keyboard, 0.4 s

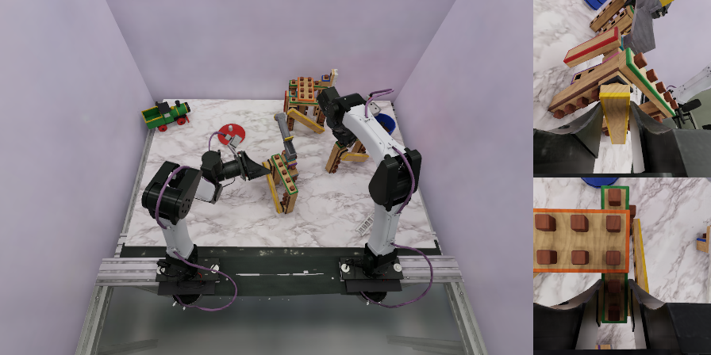R 312 760 581, 61 72 33, 51 -3 -86, 31. L 15 801 477, 93 1 36, 22 -80 -56, 31. Camera 939, 2 87 48, 100 -2 0

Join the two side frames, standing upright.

R> a20 r35 s47 k4 q25 j5 x31 L> x31
